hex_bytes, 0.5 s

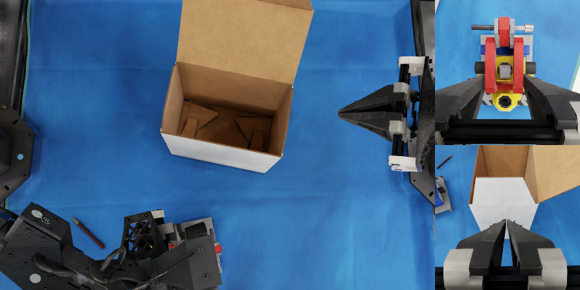R 205 535 158, -84 51 16, 18 -1 98, 0. L -45 622 -48, 40 91 8, 21 0 -98, 39. Camera 789, 2 98 20, 100 -2 0

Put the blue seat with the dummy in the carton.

800800800800800800FFF8AA80368C7F87EF801FFF
